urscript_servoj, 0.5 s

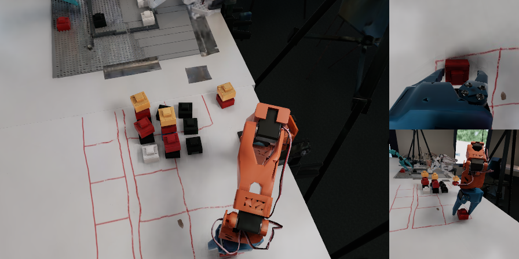R joints -61 15 7 69 -67, 117 185 18, 2 0 -100, 99 -14 2, 44. Camera 214 303 658, -13 -50 -85, -97 25 0
servoj([-1.0654, 0.2670, 0.1176, 1.1972, -1.1682])
rq_move(156)

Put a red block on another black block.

servoj([-1.0549, 0.2903, 0.0934, 1.2215, -1.1638])
rq_move(161)
